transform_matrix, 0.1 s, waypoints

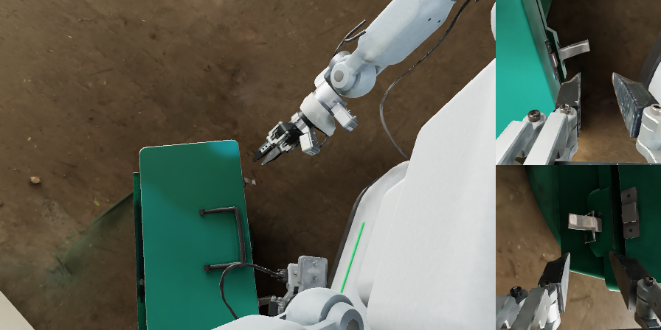R 304 -157 140, 47 73 -50, 49 25 84, 37. L 139 141 232, 10 -2 -100, -95 -29 -8, 27. Camera 218 146 1100, 11 -28 -95, -93 -37 0
right matrix: -0.736 0.487 0.469 0.304 0.633 0.253 0.731 -0.157 0.238 0.836 -0.495 0.140; gripper: 0.037
left matrix: 0.288 -0.953 0.096 0.139 -0.956 -0.292 -0.024 0.141 0.051 -0.085 -0.995 0.232; gripper: 0.027

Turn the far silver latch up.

right matrix: -0.762 0.520 0.387 0.305 0.580 0.280 0.765 -0.134 0.290 0.807 -0.514 0.094; gripper: 0.000
left matrix: 0.299 -0.949 0.097 0.140 -0.953 -0.302 -0.015 0.141 0.044 -0.088 -0.995 0.232; gripper: 0.028
